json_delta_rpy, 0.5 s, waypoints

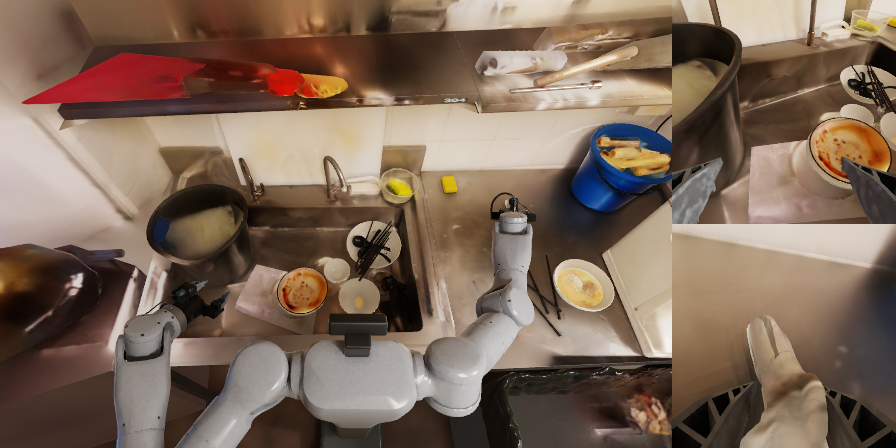R 637 -601 180, 69 -42 -59, -29 -90 31, 36. L 259 395 334, 76 -34 -56, -40 -92 1, 78. Camera -157 21 1302, 55 3 -83, 1 -100 -3

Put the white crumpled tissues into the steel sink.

{"right": {"position": {"x": -28.4, "y": 17.4, "z": 28.3}, "rotation": {"roll": 0.0, "pitch": 0.1, "yaw": 0.0}, "grip": 0.43}}
